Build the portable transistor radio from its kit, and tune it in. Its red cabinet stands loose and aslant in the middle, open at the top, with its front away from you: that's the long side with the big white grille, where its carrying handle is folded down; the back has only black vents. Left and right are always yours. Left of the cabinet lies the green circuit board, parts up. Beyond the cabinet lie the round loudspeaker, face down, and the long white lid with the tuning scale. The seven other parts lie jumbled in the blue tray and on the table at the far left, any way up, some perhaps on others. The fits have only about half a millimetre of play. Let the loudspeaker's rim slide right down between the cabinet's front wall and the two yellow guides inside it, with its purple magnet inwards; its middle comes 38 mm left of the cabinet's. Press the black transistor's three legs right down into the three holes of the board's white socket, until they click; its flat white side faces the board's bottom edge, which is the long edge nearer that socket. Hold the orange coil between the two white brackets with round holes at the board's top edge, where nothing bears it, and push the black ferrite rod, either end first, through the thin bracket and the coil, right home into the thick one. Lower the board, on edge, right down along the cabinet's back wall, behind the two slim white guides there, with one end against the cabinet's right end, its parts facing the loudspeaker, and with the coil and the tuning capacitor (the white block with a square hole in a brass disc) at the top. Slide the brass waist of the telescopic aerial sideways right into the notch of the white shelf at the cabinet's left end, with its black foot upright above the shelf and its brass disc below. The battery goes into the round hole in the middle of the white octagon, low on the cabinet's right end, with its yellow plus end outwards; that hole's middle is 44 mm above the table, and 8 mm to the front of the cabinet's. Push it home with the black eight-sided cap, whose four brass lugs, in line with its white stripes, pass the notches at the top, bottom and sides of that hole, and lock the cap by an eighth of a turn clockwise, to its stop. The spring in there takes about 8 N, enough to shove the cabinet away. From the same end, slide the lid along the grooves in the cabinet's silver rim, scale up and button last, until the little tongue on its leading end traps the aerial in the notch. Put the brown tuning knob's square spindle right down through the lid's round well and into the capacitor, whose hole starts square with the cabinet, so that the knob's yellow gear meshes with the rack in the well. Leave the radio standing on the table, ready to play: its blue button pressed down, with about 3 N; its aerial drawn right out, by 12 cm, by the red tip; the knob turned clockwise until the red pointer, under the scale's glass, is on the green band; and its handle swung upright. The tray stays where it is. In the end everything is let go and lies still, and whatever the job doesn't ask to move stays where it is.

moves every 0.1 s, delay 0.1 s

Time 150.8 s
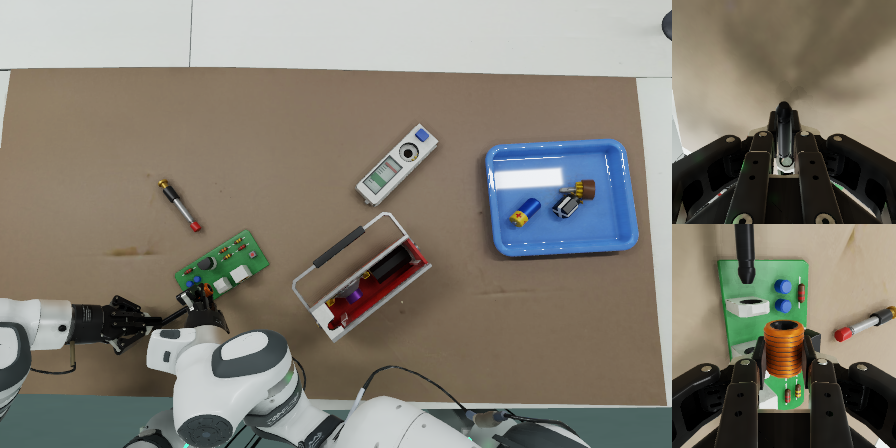C584 R422701238467582546456443570028e548607180 L396709219564576488455549574013e375582137

R501507497
R500506497
R500506497
R500505497
R500504498
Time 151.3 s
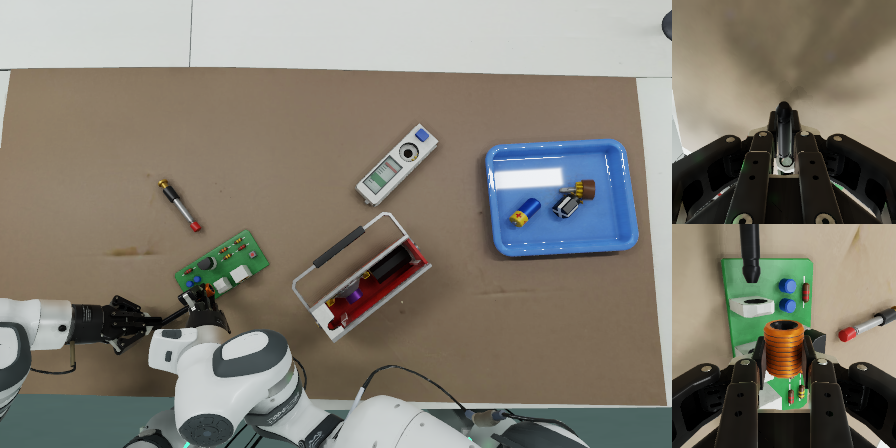C584 R422703238467582546456444570028e548607180 L396709219564576488455549574013e375582137

R499502499
hold
hold
hold
hold
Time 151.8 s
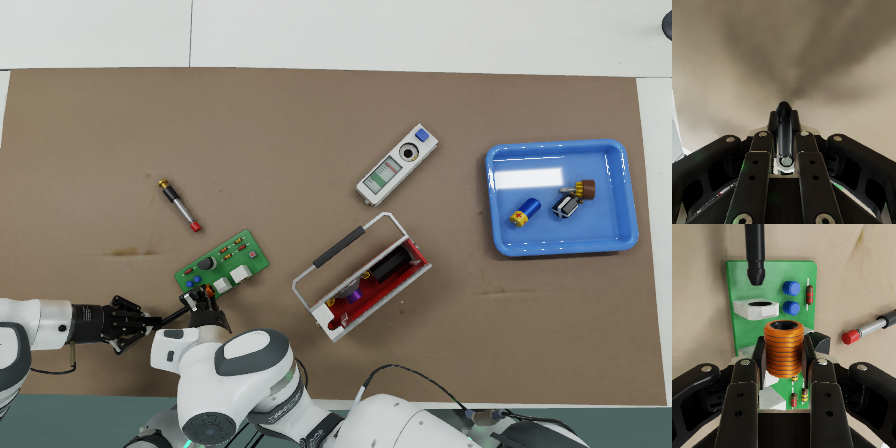C584 R422703237467582546456444570028e547607181 L396709219564576488455549574013e375582137

R500503500
R500508500500501500490
R500512500
R500514500
R499513500
R499512500
R499510500
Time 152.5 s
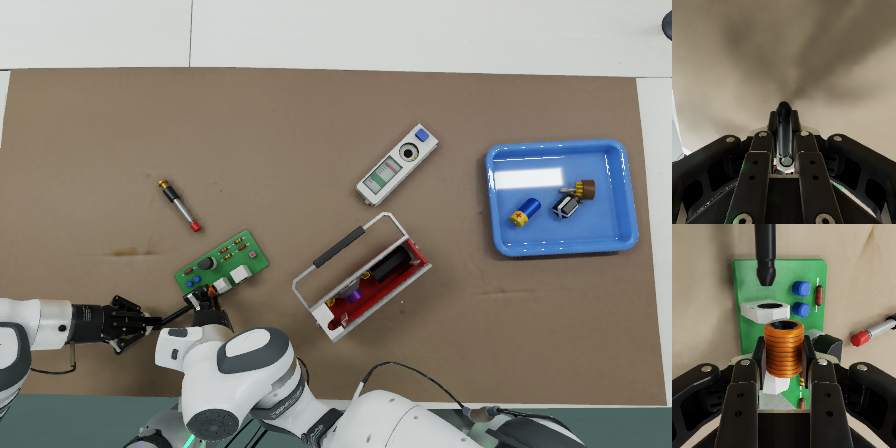C584 R422708237467583546457444570028e547609181 L396709219564576488455549574013e375582137

R498509501
R498508501
R498505501
R498502501
R498500502
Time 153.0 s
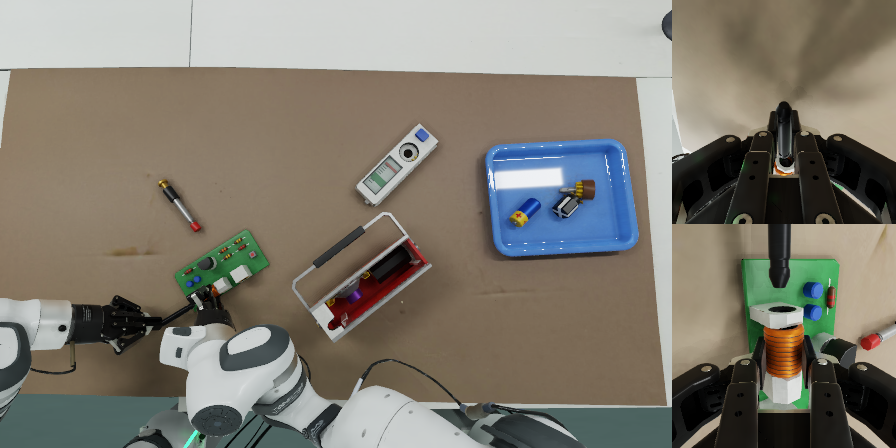C584 R422711237467583546457444570028e546610182 L396709219564576488455549574013e375582137

R498499502
R498499502
R498499502
R498499502
R498499502
R498499502
R498499502
R498500501
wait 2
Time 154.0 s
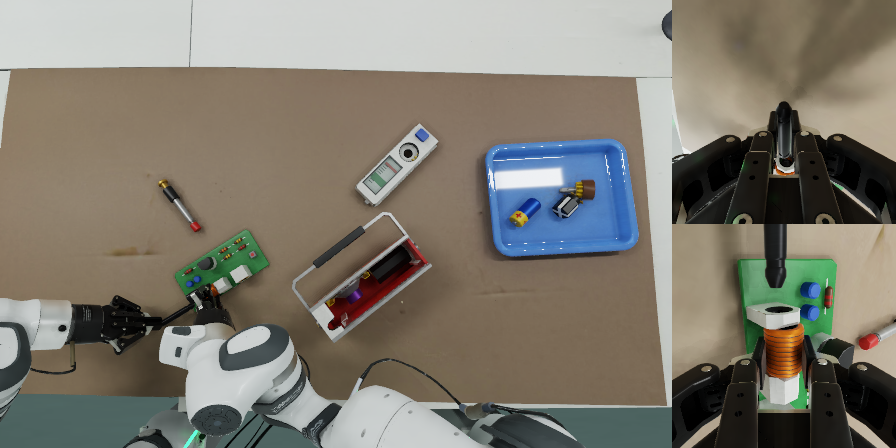C584 R422711238467582546457443570028e545610182 L396709219564576488455549574013e375582137

hold
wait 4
L503500502
L505500504
L506500504500499500490
L508500505
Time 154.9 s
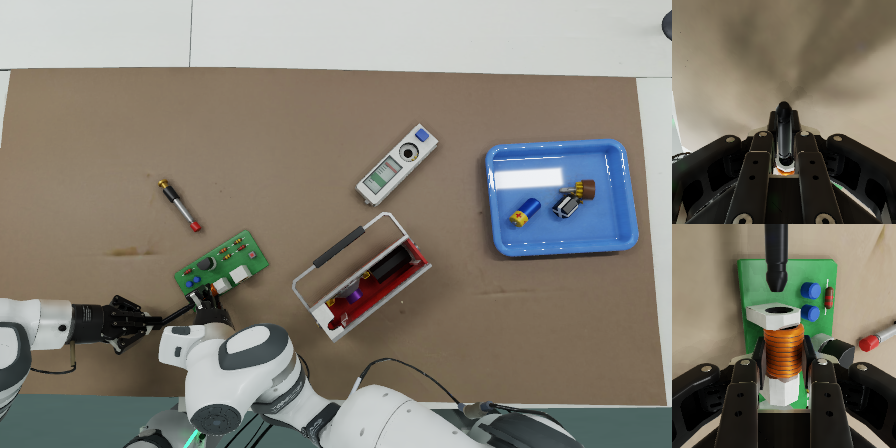C584 R422711238467582546457443570028e545610182 L396709220564576489455549574013e375582137

L509500506499499499490
L509500505
L507501504
L505501503
L504502502
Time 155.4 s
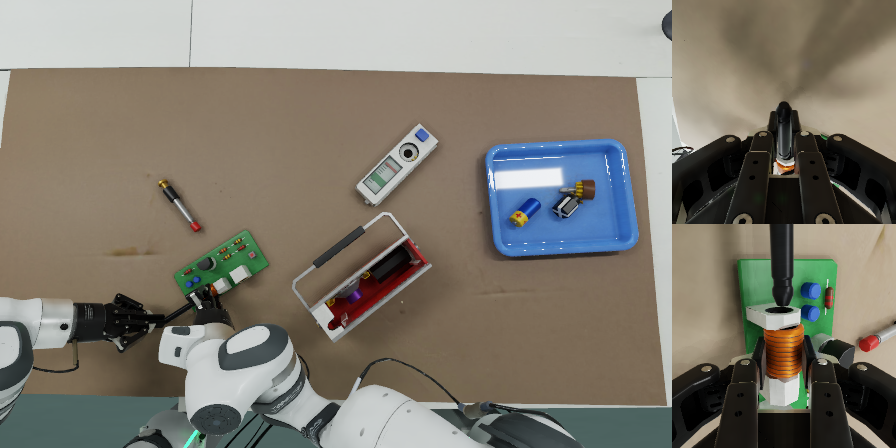C584 R422711237467582546457443570028e545610182 L397708221566575490454550574013e375582137

L504502502
L504502502
L503502502
L501502502
L499502502
L499502502
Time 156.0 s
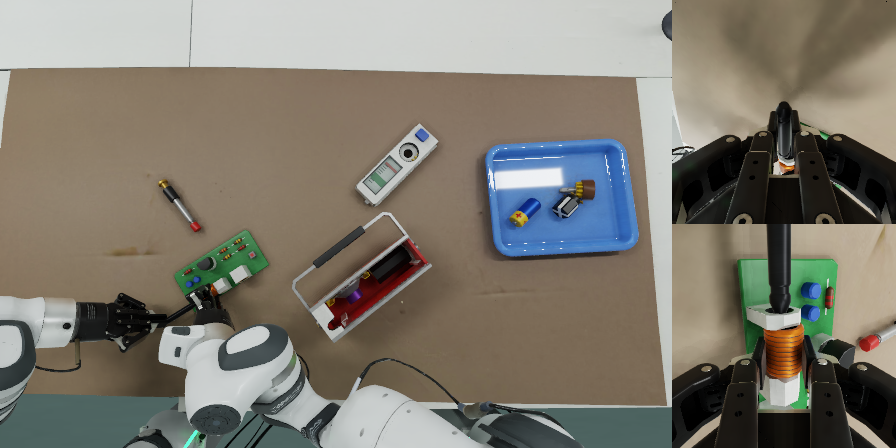C584 R422711238467582546457444570028e545610182 L399708221566575490455550574013e375582137

L499502502
L499502502
L499502502
L499502502
L498501501
L498501501
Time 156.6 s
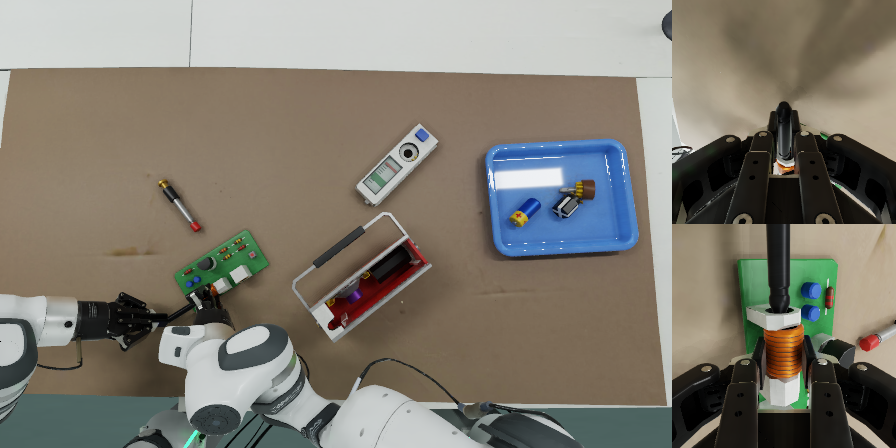C584 R422711238467582546457444570028e545610182 L399708221565575489455550574013e375582138

hold
hold
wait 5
L502499499
R500499499 L504499500
L506499502
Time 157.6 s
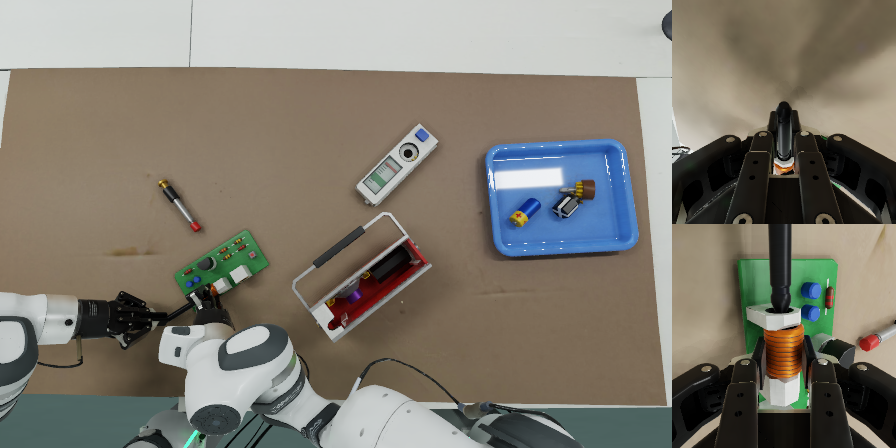C584 R422711238467582546457444570028e545610182 L398709222565575489454551573013e376582139

L507499503
L509499503
L510500504
L512499506
L513499508
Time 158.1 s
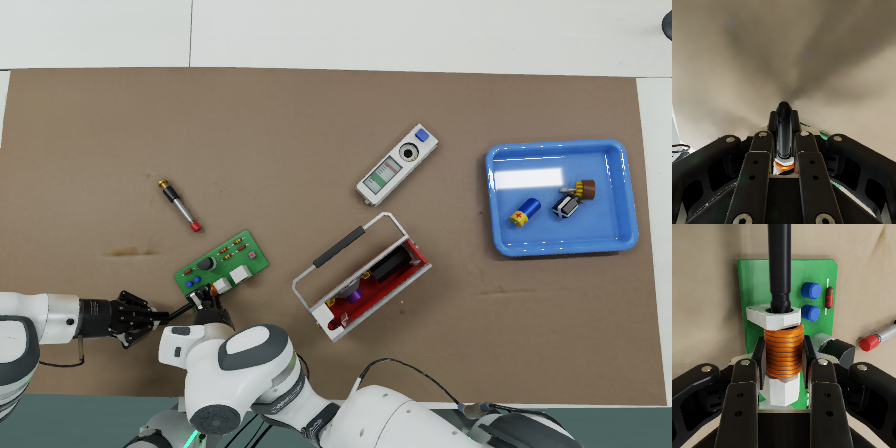C584 R422711238467582546457444570028e545610182 L400709222566575489454551573013e376582140

L515499509
L516499510
L518499510
L519500510
L519500510
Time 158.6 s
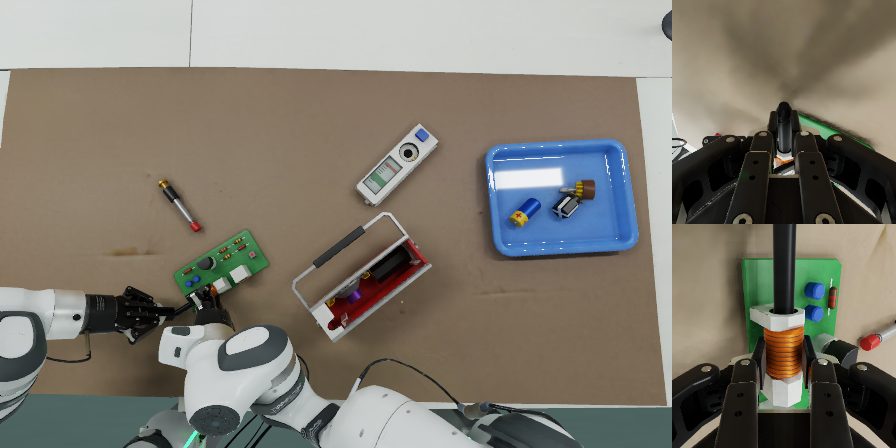C584 R422711237467583546457444570028e545610182 L403708225566574490454550574013e376582141

L518500509
L516500509
L515500508
L515500508
L515500508
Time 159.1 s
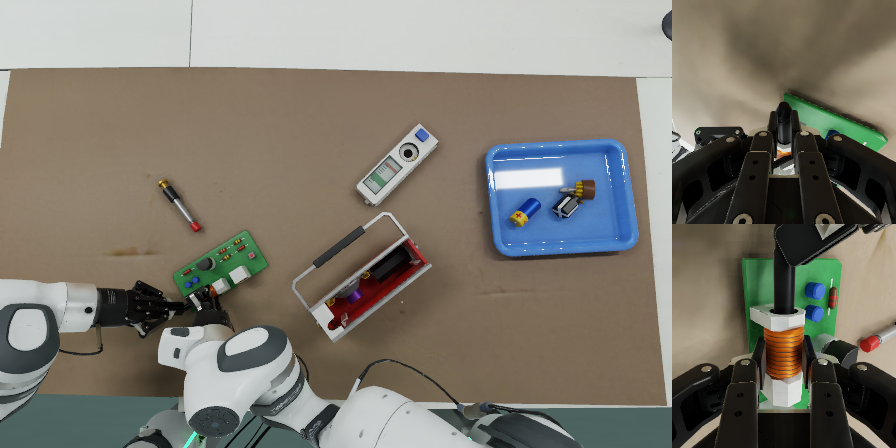C584 R422711237467583546457444570028e545610182 L408708228566575490455550574013e377582144

L515500508
L514500508
L512500506
L512500506
L513500506
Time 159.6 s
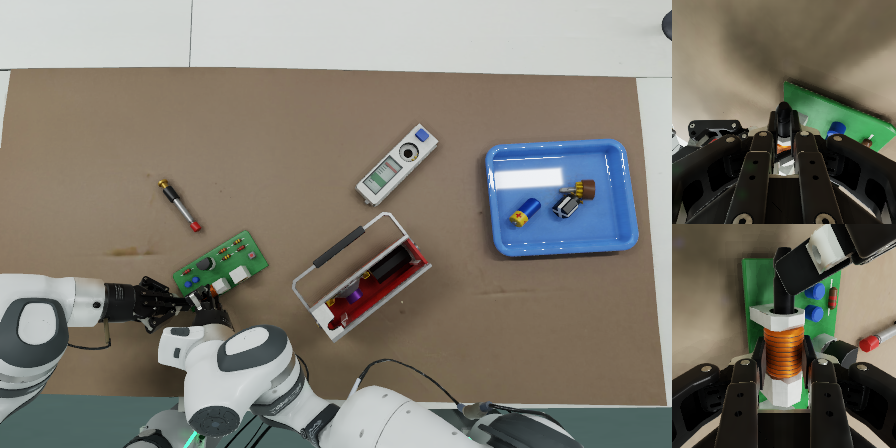C584 R422711237467583546457444570028e545610182 L411708230566575490455550574013e378582146

L512500506
L510500504
L510500503
R499500498 L509500502
R499500497 L509500501
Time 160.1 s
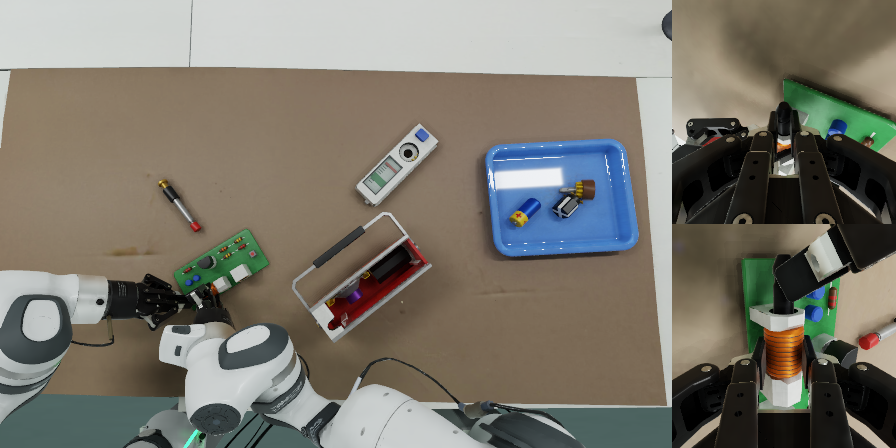C584 R422711238467582546457444571028e545610182 L412708231566575490455550574013e379582147

R499500497 L509500501
R499500497 L509500501
R499500497 L509499501
R498500497 L508499501
R498499496 L507498501
R497498496 L507498501
R497498496 L507497500
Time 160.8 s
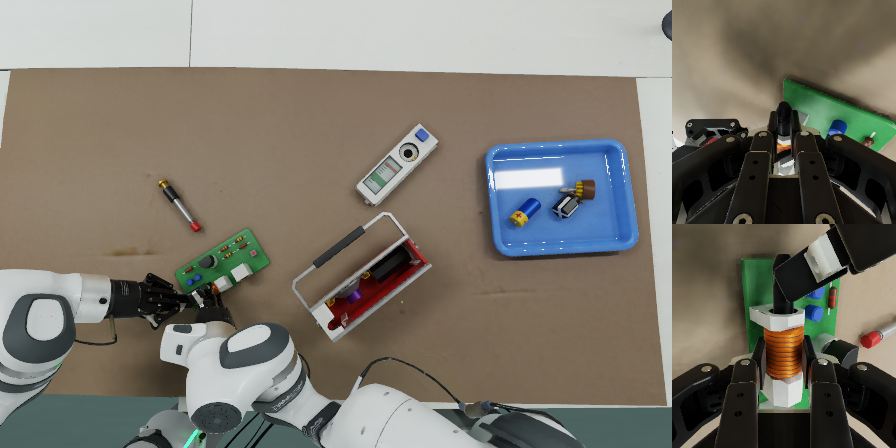C584 R423711238468583546457444571028e545610182 L413709231565575489454550573013e379582147

R497498496 L506497500
R497498496 L506497500
R497498496 L506497500
R497498496 L506497500
R497498496 L506497500
R497498496 L506497500
R497498496 L506497501
R498498498 L504498500
R499499500 L501498500
R499499500500500500514 L501498500500500500514
R499499500500500500510 L501498500500500500514
R499499500500500500510 L501498500500500500514
L499499499500500500505
R503501503 L495500499
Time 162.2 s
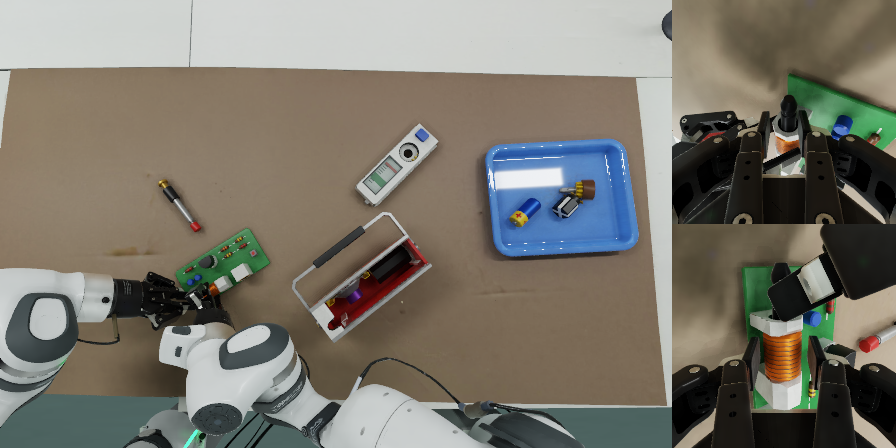C584 R422711237466582545457443570039e545610182 L415708232565575489454550574027e379582148

R504501504 L494500499
R504501504 L494500499
R504501504 L494500499
R504501504 L494500499
R503500503 L495500498
R502500502 L497500498
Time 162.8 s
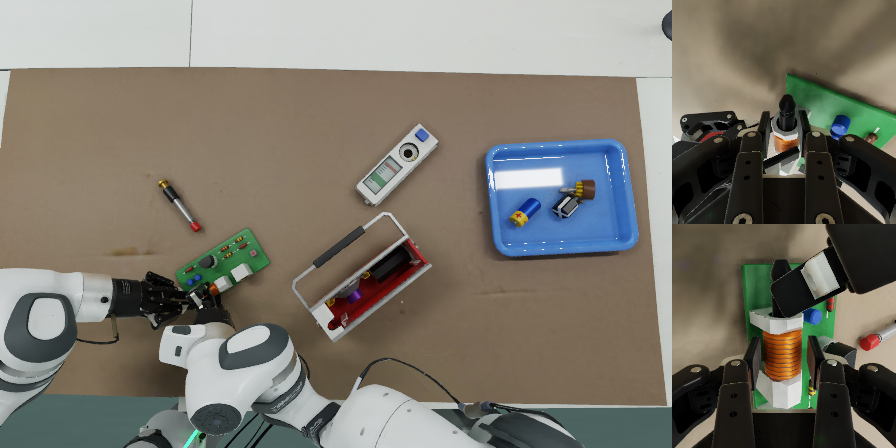C584 R422711238467582546457444571038e545610182 L414708232565575490454550573027e379582148

L499500497
L500500497
L500500497
R505488493 L492491498
R509477487 L485482499
R512464483 L484468501
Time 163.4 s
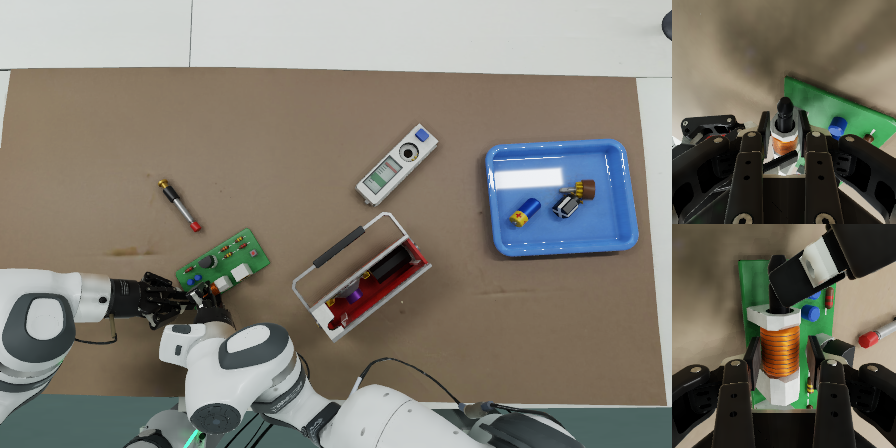C584 R422710238467582546457443571038e546609181 L413708232565575489454550573027e379582147

R516455479 L486456503
R530448483498503499500 L492448502
R543445488497506499500 L498445500
R549450492497507500500 L504460499503502504500
R550456494497507500500 L508476498505506508500
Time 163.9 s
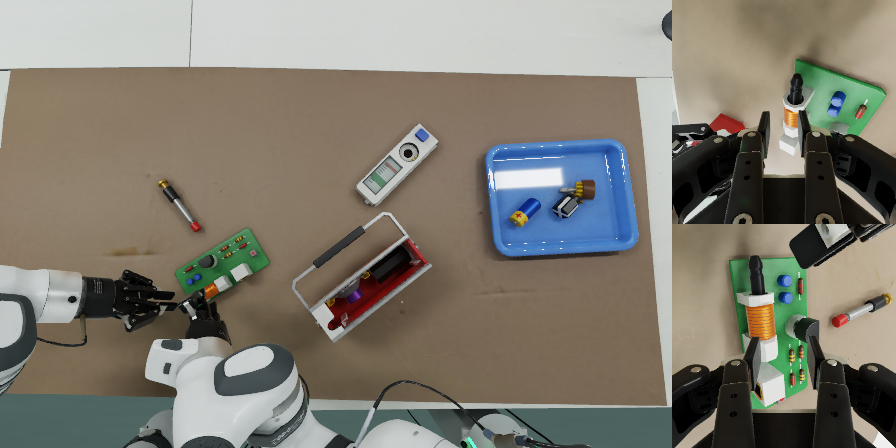C584 R427692235468582547462444573038e553600175 L408695233565575488455550574027e377582140

R547462494497507499500 L512490498506509511500
R545467493496507499500 L513498499506510513500
R543468493496507499500 L513502501506510514500
R542468494496507500500 L513503502507510514500
R545471495496508500500 L513501502507511513500
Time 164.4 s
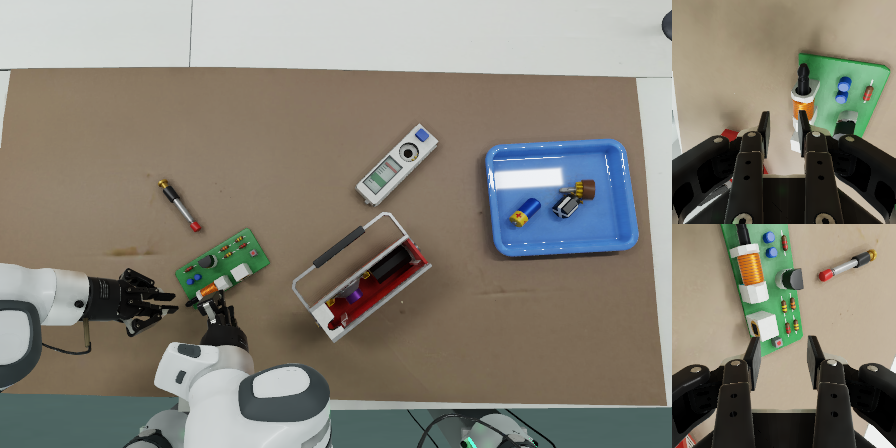C584 R441677235472584547471446579038e565590167 L411692232553584486459540582027e378582134

R548474495496510501500 L514500502508511513500
R550477495496511501500 L514499501508511513500
R553482495496512501500 L515499501508510513500
R555487495496513501500 L515499501509511513500
R556490496496514501500 L515500501509511513500
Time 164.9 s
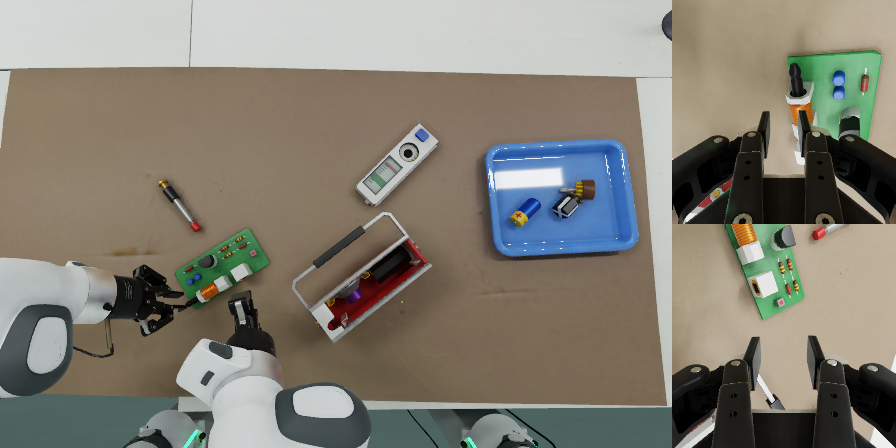C584 R456667235477586545485451586038e574584157 L414694233536592486467527591027e380582134

R557494497496515501500 L515501500509511512500
R558497498495516502500 L515501499508511512500
R558499498495516502500 L515501498508511512500
R558500499495517503500 L515501498508511512500
R557500498496518503500 L515502498509511512500
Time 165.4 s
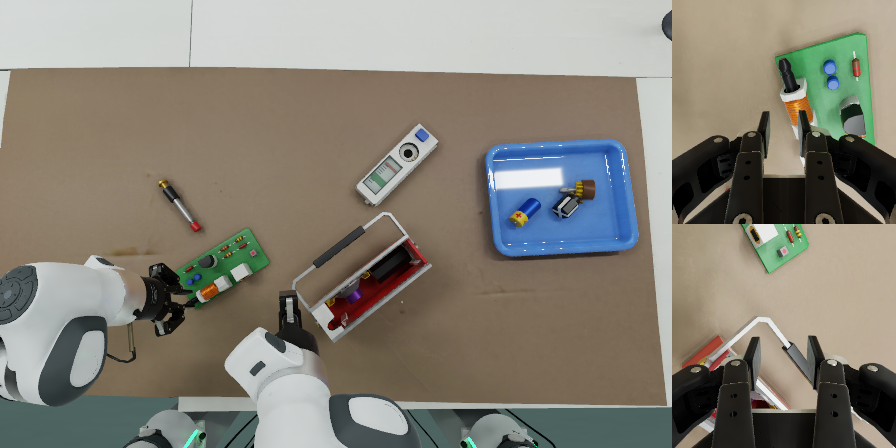C584 R475665236485589542502457590038e582581146 L417695234519598489479515597027e382582133

R556499498496518503500 L515502498509511512500
R556499497496518503500 L515502497509511512500
R556499497496518503500 L515502497509511512500
R556499498496518503500 L515502497509512512500
R556499498496518504500 L515502497509512512500
